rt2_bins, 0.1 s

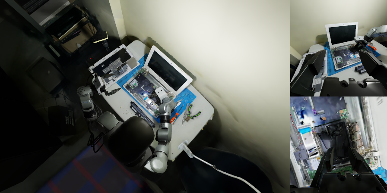R 301 65 16, 10 41 -91, 97 -25 -1, 34. L 155 285 216, 91 -34 -24, -35 -94 1, 82. Camera 108 16 1004, 13 13 -98, 71 -71 0

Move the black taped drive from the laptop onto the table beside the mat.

0 128 128 128 128 128 128 150 128 128 128 128 128 128 0
